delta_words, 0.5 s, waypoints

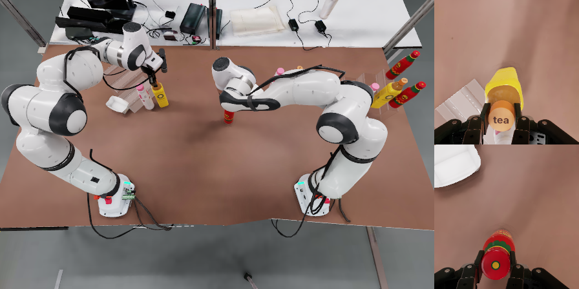R 79 1030 612, 19 98 7, 37 0 -93, 36. L -326 997 731, 0 100 0, 21 0 -98, 31. Camera 1213, 1 94 35, 100 -1 0

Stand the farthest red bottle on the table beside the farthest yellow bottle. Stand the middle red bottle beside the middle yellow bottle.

R right 8 up 35 away 1 ccw 1 open 28 L up 18 near 1 tipaway 0 open 33
